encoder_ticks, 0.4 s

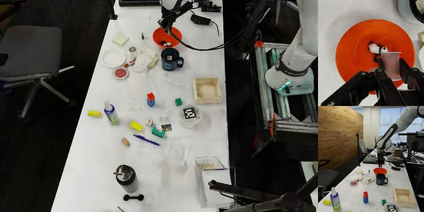R joints -19 40 -8 -103 10 140 7, 571 -286 145, -4 3 -100, 64 77 0, 28. Camera 520 697 1056, 5 -47 -88, -99 -11 1
1828,2499,1958,875,2159,3641,2129,28

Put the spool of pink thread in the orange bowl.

1801,2620,1946,990,2189,3663,2187,0
